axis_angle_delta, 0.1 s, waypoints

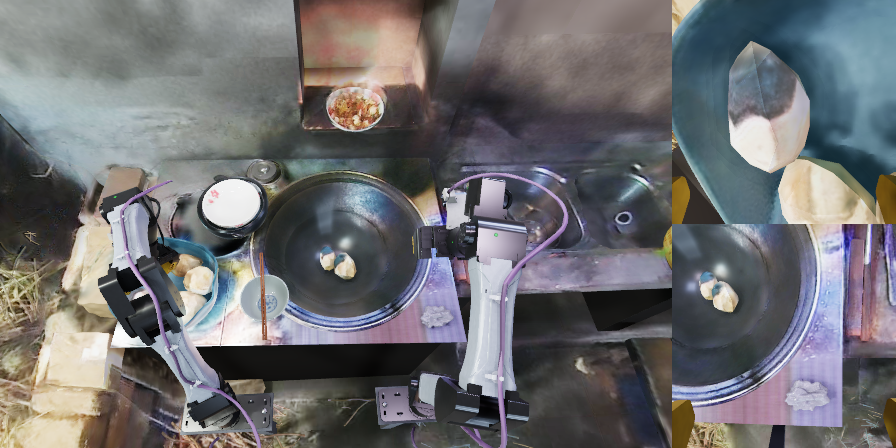R 275 -269 470, 45 1 -89, 0 -100 -2, 93. L 299 433 294, -34 27 -90, 68 -59 -43, 92. Camera -86 -16 1157, 52 -3 -85, -5 -100 1

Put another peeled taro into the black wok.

right position: 0.0 0.0 0.0; rotation: 0.48 0.22 0.85 0.8; gripper: 9.3
left position: -0.2 0.1 0.1; rotation: 0.25 0.01 0.97 0.6; gripper: 9.3
